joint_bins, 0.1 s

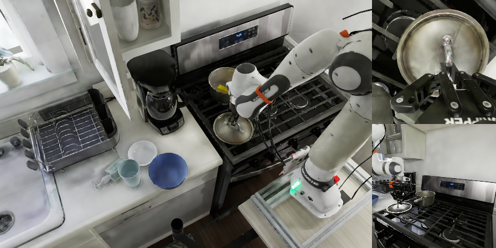R joints 8 -1 8 -154 -2 154 -13, 393 114 94, 0 0 -100, -52 86 0, 13. Camera -188 714 1180, 51 -30 -81, -50 -86 0

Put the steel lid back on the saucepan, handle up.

128 116 127 133 130 111 126 1
